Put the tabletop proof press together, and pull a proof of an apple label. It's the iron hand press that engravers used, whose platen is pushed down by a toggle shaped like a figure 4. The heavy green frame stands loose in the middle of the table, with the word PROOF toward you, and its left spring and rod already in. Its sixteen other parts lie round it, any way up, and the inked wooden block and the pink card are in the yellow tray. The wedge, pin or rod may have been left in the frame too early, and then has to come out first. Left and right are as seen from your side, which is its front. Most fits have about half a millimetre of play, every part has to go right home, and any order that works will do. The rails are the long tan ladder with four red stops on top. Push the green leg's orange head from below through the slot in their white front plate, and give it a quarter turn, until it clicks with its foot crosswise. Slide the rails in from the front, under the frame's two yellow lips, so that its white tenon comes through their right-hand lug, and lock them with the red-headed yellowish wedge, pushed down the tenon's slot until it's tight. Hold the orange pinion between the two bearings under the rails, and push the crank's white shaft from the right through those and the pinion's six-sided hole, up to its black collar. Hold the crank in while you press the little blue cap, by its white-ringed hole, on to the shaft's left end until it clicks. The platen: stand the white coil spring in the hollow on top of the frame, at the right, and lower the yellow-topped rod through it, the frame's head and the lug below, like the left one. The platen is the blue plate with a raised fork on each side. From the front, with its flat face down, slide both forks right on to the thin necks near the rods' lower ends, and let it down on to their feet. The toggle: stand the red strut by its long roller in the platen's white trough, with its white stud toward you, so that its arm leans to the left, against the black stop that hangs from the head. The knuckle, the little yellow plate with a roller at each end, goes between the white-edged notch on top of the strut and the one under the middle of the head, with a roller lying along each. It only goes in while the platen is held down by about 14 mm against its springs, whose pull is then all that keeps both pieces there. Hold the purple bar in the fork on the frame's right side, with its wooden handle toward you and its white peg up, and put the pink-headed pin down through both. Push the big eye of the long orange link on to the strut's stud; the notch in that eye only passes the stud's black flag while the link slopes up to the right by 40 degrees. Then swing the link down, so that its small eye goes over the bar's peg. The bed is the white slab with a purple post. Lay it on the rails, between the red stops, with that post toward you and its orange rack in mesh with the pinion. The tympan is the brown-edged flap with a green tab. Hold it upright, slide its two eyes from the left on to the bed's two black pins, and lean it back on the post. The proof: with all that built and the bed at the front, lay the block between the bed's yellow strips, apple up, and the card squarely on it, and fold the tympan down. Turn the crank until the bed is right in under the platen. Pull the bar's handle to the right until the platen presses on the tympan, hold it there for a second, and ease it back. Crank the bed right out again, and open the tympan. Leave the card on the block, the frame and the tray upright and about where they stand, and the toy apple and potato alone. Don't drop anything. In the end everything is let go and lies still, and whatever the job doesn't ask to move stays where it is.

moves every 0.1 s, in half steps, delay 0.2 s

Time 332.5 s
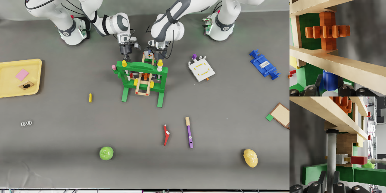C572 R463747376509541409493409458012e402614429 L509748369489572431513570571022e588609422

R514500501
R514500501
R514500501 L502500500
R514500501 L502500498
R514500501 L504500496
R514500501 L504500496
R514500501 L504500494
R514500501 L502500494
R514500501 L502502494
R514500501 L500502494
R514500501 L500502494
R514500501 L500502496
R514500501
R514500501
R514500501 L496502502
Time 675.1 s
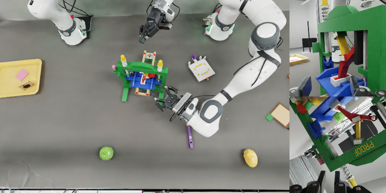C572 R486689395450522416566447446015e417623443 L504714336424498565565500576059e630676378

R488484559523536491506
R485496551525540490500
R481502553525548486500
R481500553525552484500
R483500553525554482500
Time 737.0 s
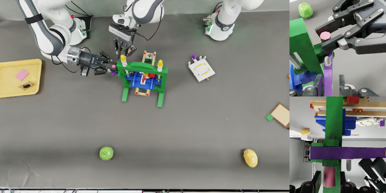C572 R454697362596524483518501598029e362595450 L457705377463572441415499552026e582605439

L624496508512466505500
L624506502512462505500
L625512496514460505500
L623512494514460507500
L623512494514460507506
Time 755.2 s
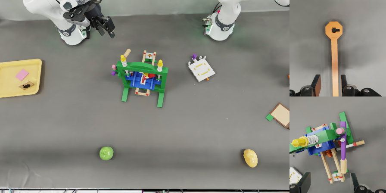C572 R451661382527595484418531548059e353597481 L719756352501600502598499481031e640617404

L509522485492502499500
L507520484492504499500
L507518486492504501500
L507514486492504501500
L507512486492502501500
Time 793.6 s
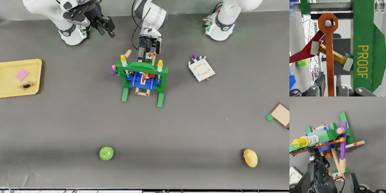C572 R451660382527595484418531548059e353597481 L482703362479496402501400504017e571612441

L556496568504492500500
L583486547508484501500
L605478527510480501500
L600474510510480501500
L604470497510478501500
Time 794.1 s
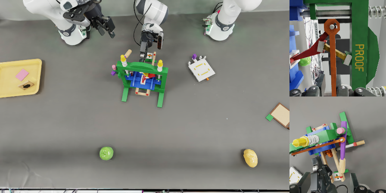C572 R451660382527595484418531548059e353597481 L486704371481496402501400504017e572610444

L609472489510478499500
L615476481512476499500
L595484484512482499500
L595486484514480499500
L597490484516480499500
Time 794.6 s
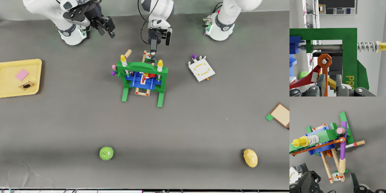C572 R451660382527595484418531548059e353597481 L502699370492498400502400501017e580604447

L607488481518478499500
L585492485516482497500
L589492482516480497512
L591496480518478497512
L600498474520476497511
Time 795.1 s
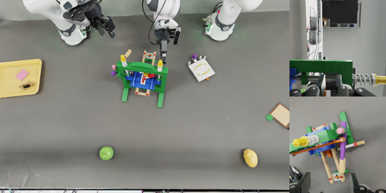C572 R451660382527595484418531548059e353597481 L516696365503502400504400498018e588600449

L579500481518480497500
L582502477518480497500
L586504473518478497500
L596508468520474497500
L578508477520480497500
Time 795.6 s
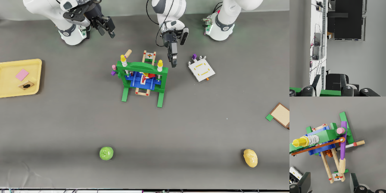C572 R451660382527595484418531548059e353597481 L530695360515508401506400493029e594597450

L580508475520478499500
L582508475522476501500
L592510472522474501500
L573508479520480501500
R506504502498498502500 L577510479520480501500
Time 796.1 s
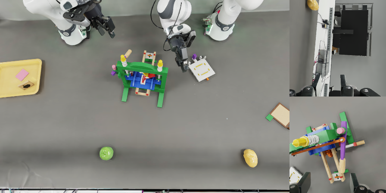C572 R451660382527595484418531548059e353597481 L544696353528514405509401488029e598596449

R512508505 L581512479522478503500
R518514507 L590514476524474504500
R514512505498498502500 L571510482522480503500
R526522506498496504500 L573510483522478505500
R540530509498494506500 L575512481522478507500
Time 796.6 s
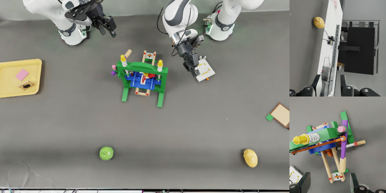C572 R453661383527595484417531547059e354597481 L558698346540521411514402483029e601595448

R553540513497492508500 L584514477524474508500
R548534507497494508500 L565512484520480505500
R556542506495494510478 L567512480520480507500
R564548506493494510478 L567514480521478509500
R576554509493492512480 L576516477523474511500
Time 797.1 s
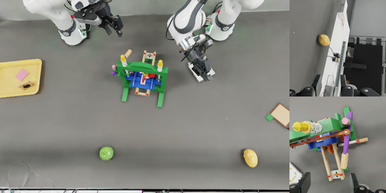C572 R459666387526595483415530542059e356597480 L572700340551528419520404479029e605595447

R564546508495494510495 L559512480521480509500
R568546508495492510500 L562512478519478511500
R574544507493492510500 L566514478519478513500
R584546509491490509500 L574518477521474515500
R576536507496492508500 L557514482519480513500
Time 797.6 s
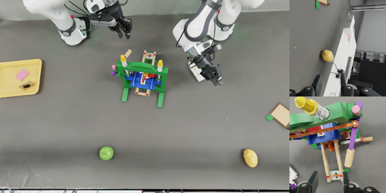C572 R468675390522596480411528536037e360596475 L586702335560536429528407477029e607595445

R580538509496492508500 L557516480519480513500
R582540505494492508500 L560518478519478515500
R592546508491490509500 L566522474521476517500
R580538507494492506500 L552520477519480515500
R584540507494492506500 L554522473517480515500
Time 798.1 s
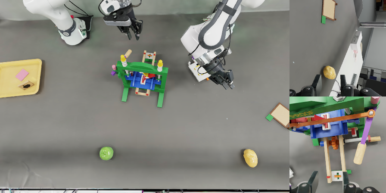C572 R479683394518595476407524528037e366595468 L600704331567544441538411476029e609595443

R586542505492492505500 L556526473517478517500
R594548508490490507500 L560530470519476517500
R582540507496492504500 L546528473517482515500
R587544512496490504500 L548528469515480517500
R590546510492490505500 L550528469515478519500
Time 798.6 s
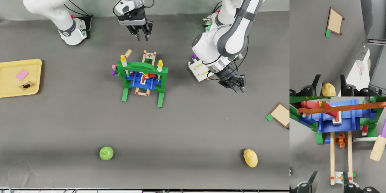C572 R490691397515594470404521520037e373596457 L613707327571553454549416477029e611595440

R597552516490488505500 L558530468515476521500
R583544517494492506500 L544524471513482517500
R583548517492492505500 L546526469513482519500
R585548511488490507500 L548528469513480521500
R591554512486490507500 L554528465513478523500
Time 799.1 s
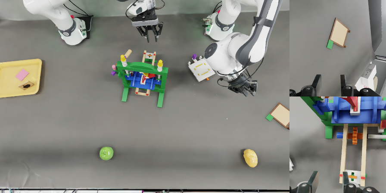C572 R502699401515593466402520510037e382600445 L626710324572561468559421481029e611596436

R578548509490492507500 L542524467511484519500
R582552509488492507500 L544524465509484521500
R586554505484490507500 L546526465507482522500
R592558508482488507500 L553528461508478525500
R578552507486492505500 L540522464507484520500
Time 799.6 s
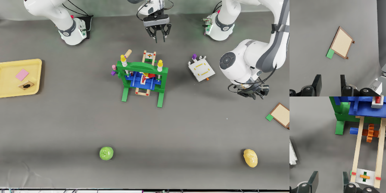C572 R514707405515591460401516500037e392606437 L637713320569569480568428487029e612598430

R582556509484492505500 L545522461505484520500
R584556507482490505500 L545524461505482522500
R592560508478486505500 L551526459504480524500
R578552507482490503500 L541522460503486520500e519520455
R580558507480490503500 L545522459503486522500e523522453
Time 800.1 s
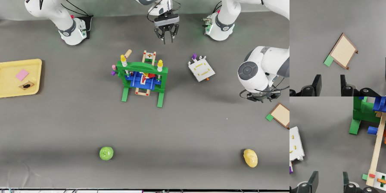C572 R525715409517587454402513488037e403613434 L648716317564577492577436496029e613600425

R582560507478488503500 L545524459500482524500
R590562508476484502500 L549524457500480528500
R576554507480488503500 L537520460501486522500
R578558509480486503500 L539522456499486522500
R584558507476484502500 L539524456498484524500
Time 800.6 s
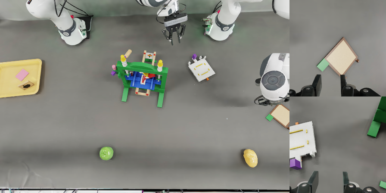C572 R537723413521583448403509476037e414623435 L660718314556583501582444508029e617604418

R590562510474480502500 L545526453496480528500e543532451
R574554507478484503500 L537522458497486522500e545528461
R574558509478482503500 L547522457496484524500
R578556507476480502500 L553524457496478528500
R574550505478482503500 L549520457496480528500
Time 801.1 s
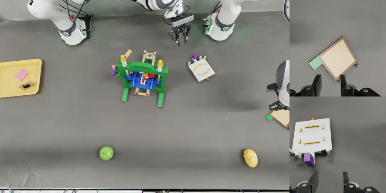C572 R549731416527578443407506465037e423633438 L671721310547588505586453520029e622607412

R566546504480484503500 L559522456494478530500
R556542504484486501500 L563524452494474530500e573548457
R546532499486490501500 L553522455494478528500e576546465
R534524496488492499500 L555528449490474529500
R526518496490494499500 L556534443486470533500
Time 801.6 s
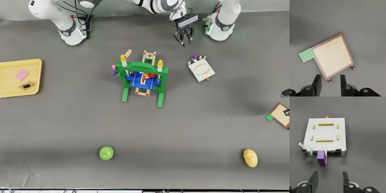C572 R557737418531573440410502456037e429641441 L684724306535593509586464535029e630613406

R522516495490496499500 L539530448488476529500
R518514495490496499500 L530538442488476527500e570562466
R518516495490496499500 L516540439486478527500e570564470
R516516497492496499500 L510540437484476527500
R514518499494498500500 L507528448489480521500
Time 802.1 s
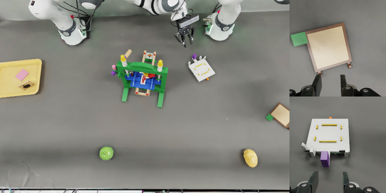C572 R559738418533572439411502454037e430644441 L696730300522597507583478552029e642621401

R510514499 L505524454489482519500
R508506499 L497520456489484517500e543544489
R502498498 L493516457489484517500e545540493
R500494498 L494514462491486517500
R496492498 L506512468493488514500
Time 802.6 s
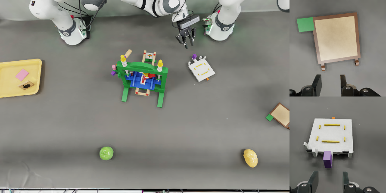C572 R562741418534570438412500453037e432647442 L699736294513599504578487561029e649628398

R494496500 L508508472493490510500
R492498499 L504508472493492510500
R492498499 L500508472493492510500e534530498
R492498499 L500508470493490512500e536532500
R494498502 L502504476493492510500
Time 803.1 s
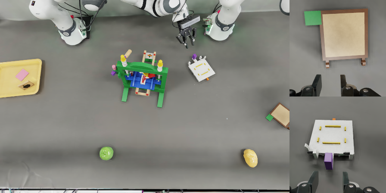C572 R562740418534570437412501453037e432647442 L700738291508600501575493566029e653632397

R494498502 L505502480496494508500
R494498502 L503498484496496506500
R494498502 L499496486496498506500
R494498502 L497494486496498504500
R494498502 L497494486
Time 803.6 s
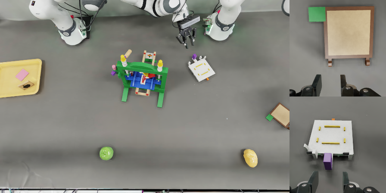C572 R562740418534570437412500453037e432647442 L700740290506600500573496568029e656635397

R494498502 L501494490
R496500502 L502498494
hold
hold
hold
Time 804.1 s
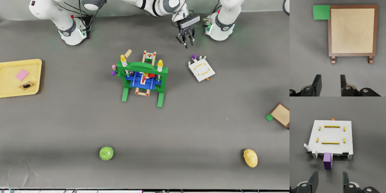C572 R561740418534570437412500453037e432647442 L700739288504600498572498569029e657635398

hold
hold
hold
hold
hold
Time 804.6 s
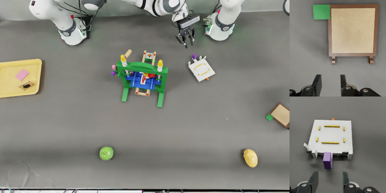C572 R561740418534570437412500453037e432647442 L700739288504600498572498569029e658635398

R504506494
R509512489
R524526475
R536540464
R551552457502502500500
R559558458
R560558464
R552546477
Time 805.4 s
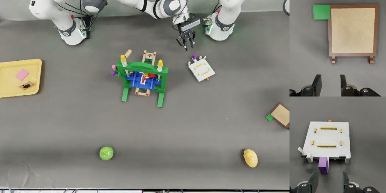C572 R562743413532570436411499455037e433650442 L700739288504600498572498569029e658635398

R547538485
R543530491
R539526492
R534526494
R530528494
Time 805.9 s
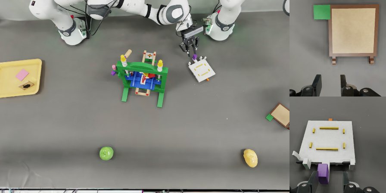C572 R567749407532570436411500455037e436661441 L699739288504600498573498569029e658635398

R528530494
R526528496
R524526496
R524522498
R522518499
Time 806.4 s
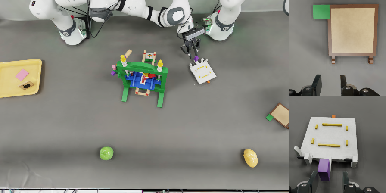C572 R569751405532570436410500455037e436666442 L700739288504600498572498569029e658635398

R522516501
R520514503
R520512505
R518512505
R518512505
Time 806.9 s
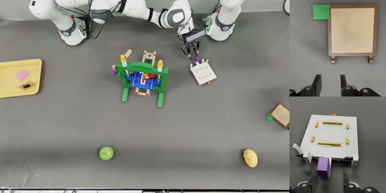C572 R570753404531570436410500456037e437669442 L700739288504600498572498569029e658635398

R518506503
R516496497
R514486493
R511482489
R507484490
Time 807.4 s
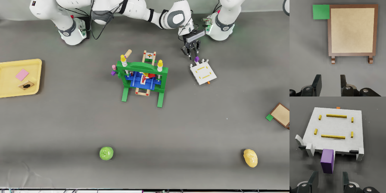C572 R571756406532571437411499454037e437672444 L700739288504600498572498569029e658635398

R500490494
hold
R496504502
R496504502
R496504502
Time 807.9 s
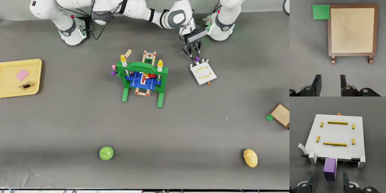C572 R573754405533570437411500454037e437673444 L700739288504600498572498569029e658635398

R496502502
R496502502
R496502502
R496502502
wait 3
R498496500
R498496500
R498496500
R498496500
R498496498500502498463
R498496498500502498463
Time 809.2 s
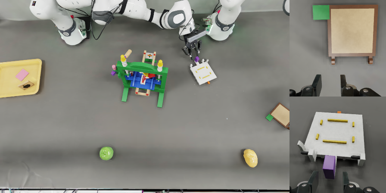C572 R572755405533571437411500454037e437673444 L700739288504600498573498569029e658635398

R498498498500502498465
R500500498500500500481
R500500498500500500484
R500500498500500500484
R500500498500500500484
